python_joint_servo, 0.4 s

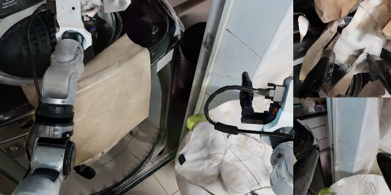R joints -52 -32 -6 -24 70 73 -33, 398 -107 774, 94 31 -15, 31 -95 1, 73. L joints -52 24 20 18 -6 40 5, 482 313 727, 94 32 -8, 32 -95 2, 41. Camera 52 -20 1176, 50 21 -84, 38 -92 0
right.servo_j([-0.908, -0.554, -0.103, -0.412, 1.223, 1.281, -0.568])
right.gripper.move(0.073)
left.servo_j([-0.913, 0.427, 0.348, 0.322, -0.111, 0.706, 0.082])
left.gripper.move(0.041)

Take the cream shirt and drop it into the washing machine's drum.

right.servo_j([-0.903, -0.566, -0.098, -0.406, 1.232, 1.267, -0.579])
right.gripper.move(0.074)
left.servo_j([-0.900, 0.535, 0.427, 0.471, -0.100, 0.647, 0.084])
left.gripper.move(0.000)
